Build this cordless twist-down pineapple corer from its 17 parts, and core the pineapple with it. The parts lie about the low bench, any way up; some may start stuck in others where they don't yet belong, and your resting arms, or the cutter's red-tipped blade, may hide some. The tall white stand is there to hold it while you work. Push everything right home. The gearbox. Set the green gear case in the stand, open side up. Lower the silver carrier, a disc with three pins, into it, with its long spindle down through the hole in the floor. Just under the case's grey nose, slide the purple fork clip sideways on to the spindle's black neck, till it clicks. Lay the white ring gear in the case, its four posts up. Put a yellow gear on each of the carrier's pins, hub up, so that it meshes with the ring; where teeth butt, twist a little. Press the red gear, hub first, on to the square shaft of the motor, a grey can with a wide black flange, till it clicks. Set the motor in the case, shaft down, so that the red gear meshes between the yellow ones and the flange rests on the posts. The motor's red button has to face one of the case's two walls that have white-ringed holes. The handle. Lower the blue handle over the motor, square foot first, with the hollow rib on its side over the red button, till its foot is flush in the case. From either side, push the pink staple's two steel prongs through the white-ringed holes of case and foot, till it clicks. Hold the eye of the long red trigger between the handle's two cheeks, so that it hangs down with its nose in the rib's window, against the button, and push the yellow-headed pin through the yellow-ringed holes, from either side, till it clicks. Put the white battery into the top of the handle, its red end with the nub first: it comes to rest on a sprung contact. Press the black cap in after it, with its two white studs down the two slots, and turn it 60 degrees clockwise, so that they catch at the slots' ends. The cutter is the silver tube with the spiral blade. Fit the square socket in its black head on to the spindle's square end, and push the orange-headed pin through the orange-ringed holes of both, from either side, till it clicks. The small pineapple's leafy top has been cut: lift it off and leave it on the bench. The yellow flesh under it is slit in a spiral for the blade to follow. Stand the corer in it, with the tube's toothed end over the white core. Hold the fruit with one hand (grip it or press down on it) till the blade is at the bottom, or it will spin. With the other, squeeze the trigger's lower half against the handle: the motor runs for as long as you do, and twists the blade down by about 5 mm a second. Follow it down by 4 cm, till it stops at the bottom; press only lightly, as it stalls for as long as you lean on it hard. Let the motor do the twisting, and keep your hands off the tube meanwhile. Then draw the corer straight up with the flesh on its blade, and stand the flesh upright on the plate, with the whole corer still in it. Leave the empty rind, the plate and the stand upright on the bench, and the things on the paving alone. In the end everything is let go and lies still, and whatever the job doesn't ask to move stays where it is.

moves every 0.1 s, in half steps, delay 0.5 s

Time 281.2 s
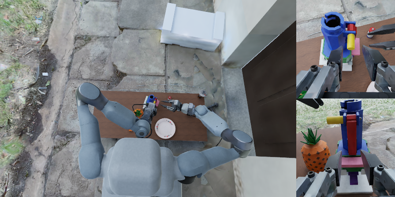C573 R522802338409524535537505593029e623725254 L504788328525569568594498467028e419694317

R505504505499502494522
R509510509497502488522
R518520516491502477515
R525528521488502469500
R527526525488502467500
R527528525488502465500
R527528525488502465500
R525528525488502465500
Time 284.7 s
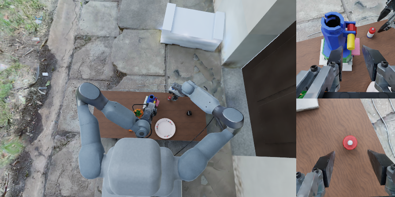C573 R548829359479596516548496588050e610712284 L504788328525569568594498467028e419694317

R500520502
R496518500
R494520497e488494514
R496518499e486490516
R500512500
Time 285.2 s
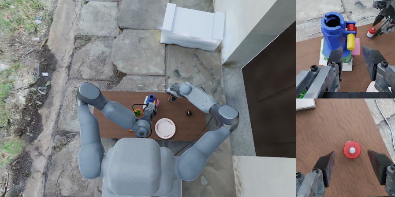C573 R546837359479596516548496588050e606713287 L504788328525569568594498467028e419694317

R500512502
R496514502
R498512498
R500506496e495492507
Re495490507
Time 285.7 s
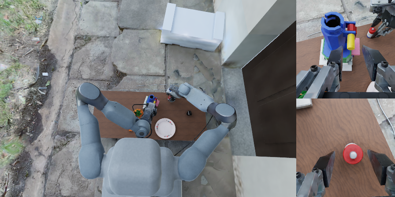C573 R545840359478596516548496588050e604713290 L504788328525569568594498467028e419694317

hold
hold
hold
hold
hold
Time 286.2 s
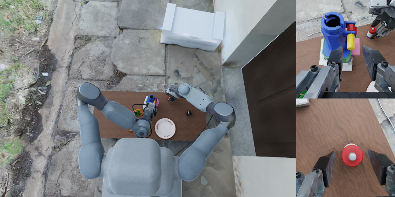C573 R545842359479596516548496588050e603713291 L504788328525569568594498467028e419694317

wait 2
R498500500500502500463
R498500500500502500463
R500500500500500500473
R500500500500500500489
R500500500500500500489
R500500500500500500489
hold
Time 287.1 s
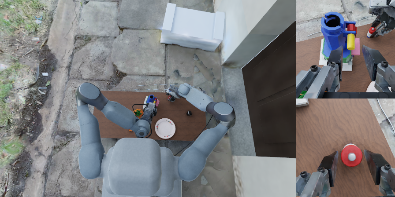C573 R545842360479596516548496588025e603713291 L504788328525569568594498467028e419694317

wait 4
R502490498 L502496488492504487520
R502480498 L503490477485506474520
R502456500 L498488472480506470514
R500438502500502504490 L500490470480508470500
R492434497504504514490e526452479 L500490472482508470500
R488438487505506522490e534458467 L500490472482506470500
R489448475505506526490 L498492470480506470500
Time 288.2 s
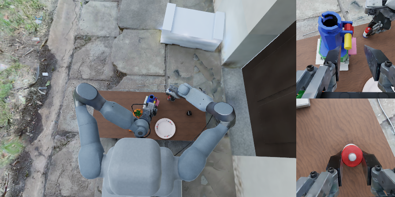C573 R544841359479596516548496588025e604712291 L505787327531569565593491465039e414694315

R484450472506510532490 L498492470480506470500e413532434
R478450470506510535490 L499490474482506470500e421534433
R478452470507510537490 L501490474482506470500
R478454469506510535490 L498492480480506470500
R478454469506510535490 L494492487480506470500
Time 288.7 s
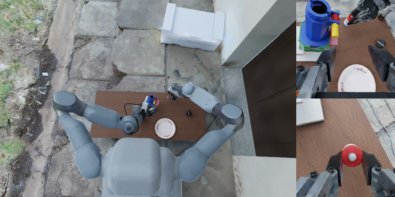C573 R542826357466592520552500586025e611704283 L506785319557567549582457463047e386699302

R476452469506510535490 L488494503482506472500
R480454468504510536490 L487496510482506472500
R480454468504510536490 L483498522480504472500
R480456470506510535490 L481498527480504472500
R480456468506510535490 L480498533482504472500e487524477
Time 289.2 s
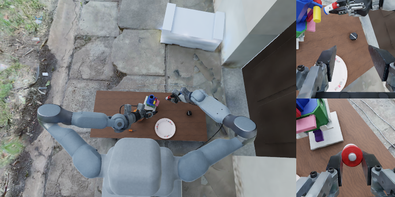C573 R536813351441575530557512581025e621705267 L508782313577554533563430467047e370704287

R480456466504510536490 L482496533482506472500e494528487
R482456468504510536490 L482498534482504472500
R482456468504510536490 L482496534482504472500
R482456468504510534490 L484498530482506472500
R480456468504510534490 L484498532482506472500
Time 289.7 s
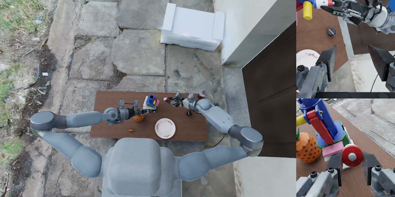C573 R531800344424551540558526577025e626707255 L507779314592535519539411477047e364708278

R480456466506510535490 L484500530482506472500
R482458466506510535490 L484498530482506472500
R482464466504510534490 L489504522488502485500
R482466470502508530490 L494510513
R483478476501504520490 L500504502
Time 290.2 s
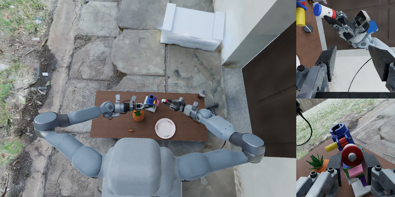C573 R526786338416522549554540574025e628709248 L505775320599511509512401491047e365713279

R488482481502504518490
R490480485502504518490
R490486485502502514490e499524488
R493486491501502512490e500524484
R495486491501504510490
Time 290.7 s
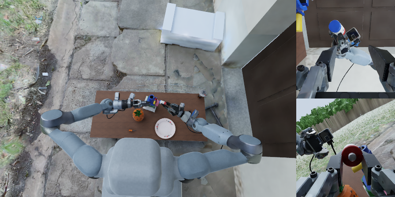C573 R522776331418497557548550572025e627713247 L503774323600499506499400499047e368717282

R497490494501504506490
R495490495501502508490
R498490496501502510490
R495490493501502510490e498522484 Le503490508
R500496496e500516484 Le503490508
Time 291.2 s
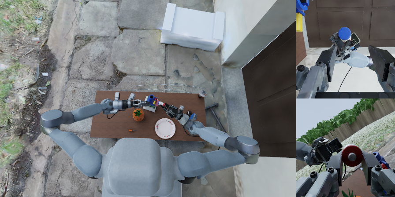C573 R520772328420486559544554572025e627718247 L503775323600499506499400499047e368717282

hold
hold
hold
hold
L510500501
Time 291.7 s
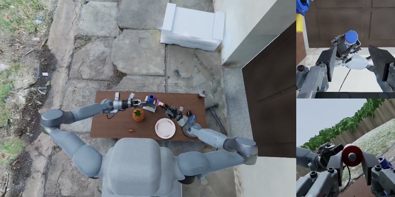C573 R519769327423480560541556572025e627720246 L503775323600499506499400499047e368717283

L522498501502500502500
L534498500
L538494501502502502500
L536494499
L526494501
L520496499
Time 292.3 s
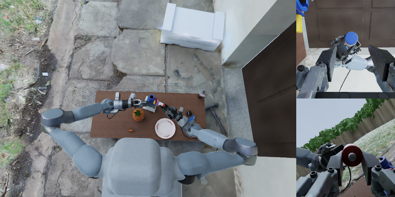C573 R519769327423480560541556572025e627721245 L505775323600500506500400499047e369717284

L518498500
L518498500
L516498500502500502500
L512500500
L512498499500500500467
